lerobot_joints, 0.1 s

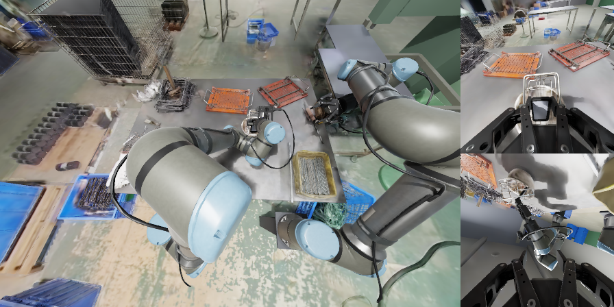R joints -106 -130 -65 -159 142 -15, 498 -342 266, -38 92 -9, -86 -39 -33, 67. L joints -123 -117 -111 -3 120 -25, 565 -91 128, 74 11 -66, 7 -99 -8, 46. Camera 66 6 753, 41 6 -91, 6 -100 -4
{"right_j1.pos": -105.9, "right_j2.pos": -129.5, "right_j3.pos": -65.5, "right_j4.pos": -158.9, "right_j5.pos": 142.0, "right_j6.pos": -15.0, "right_grip.pos": 76, "left_j1.pos": -123.1, "left_j2.pos": -117.0, "left_j3.pos": -111.3, "left_j4.pos": -3.4, "left_j5.pos": 120.0, "left_j6.pos": -25.3, "left_grip.pos": 52}

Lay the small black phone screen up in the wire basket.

{"right_j1.pos": -105.9, "right_j2.pos": -129.5, "right_j3.pos": -65.5, "right_j4.pos": -158.9, "right_j5.pos": 142.0, "right_j6.pos": -15.0, "right_grip.pos": 76, "left_j1.pos": -122.6, "left_j2.pos": -118.7, "left_j3.pos": -111.0, "left_j4.pos": -1.9, "left_j5.pos": 119.6, "left_j6.pos": -24.7, "left_grip.pos": 6}
